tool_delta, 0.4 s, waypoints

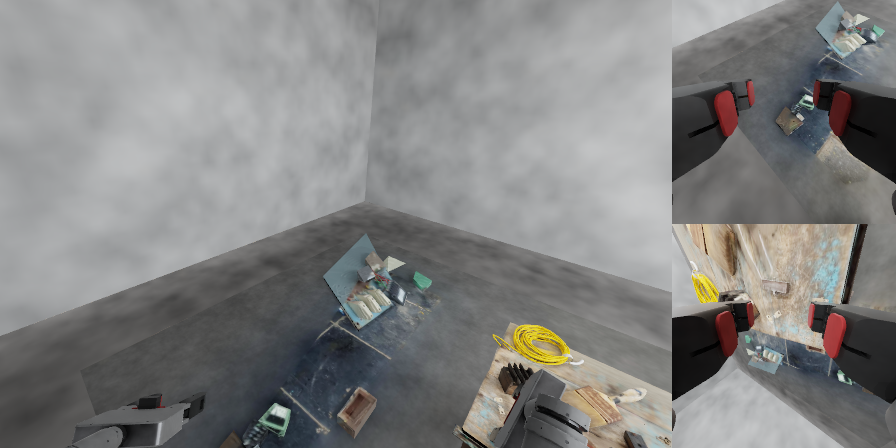R 487 769 505, 32 80 50, -63 58 -53, 106. L -439 832 579, -4 67 74, 100 3 3, 106. Base. Camera 824, 1 40 92, 100 -3 0

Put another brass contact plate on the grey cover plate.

R502505497500500500501 L500500500500500500500 B500500500
